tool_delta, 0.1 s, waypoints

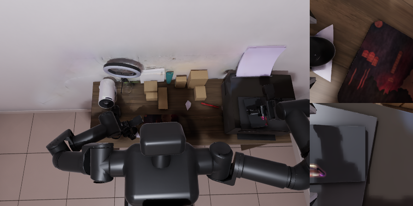R 570 1104 333, -4 97 25, 99 0 14, 107. L -152 1301 260, 23 97 12, 44 1 -90, 83. Camera 1332, 0 95 33, 100 0 0

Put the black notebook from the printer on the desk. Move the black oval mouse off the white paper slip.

R497500520500500500500 L499502516499500500499
